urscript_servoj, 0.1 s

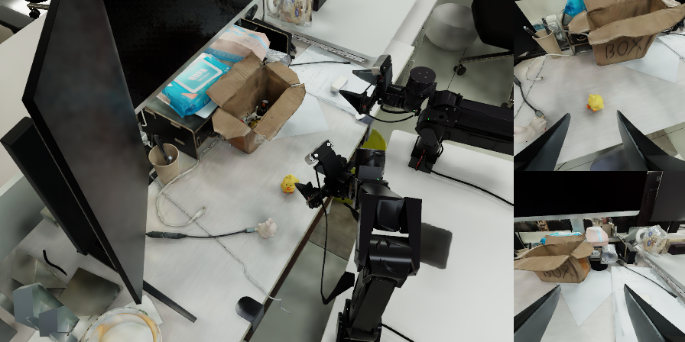R joints 4 2 0 -2 7 2, 250 -307 153, 100 -4 -9, -5 -100 -4, 87. L joints -71 93 45 1 -47 -34, 238 -4 95, 82 -21 -53, -28 -96 -5, 68. Camera 61 622 990, 27 -53 -81, -89 -46 0
servoj([0.0664, 0.0326, 0.0059, -0.0372, 0.1213, 0.0379]) # right
rq_move(0) # right
servoj([-1.2403, 1.6166, 0.7770, 0.0196, -0.8153, -0.5946]) # left
rq_move(55) # left

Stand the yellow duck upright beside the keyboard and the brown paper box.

halt
